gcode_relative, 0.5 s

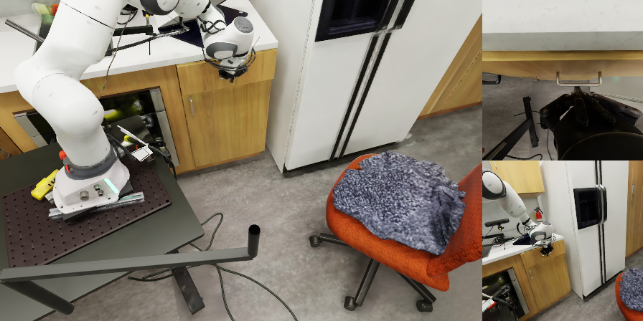R 617 295 27, 7 39 -92, 98 -22 -2, 1. Camera 84 -683 829, 32 54 -78, 86 -51 0

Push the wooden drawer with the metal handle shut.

G91 G1 X3.1 Y14.3 Z-0.4 A0.0 B0.0 C0.0 S0.0
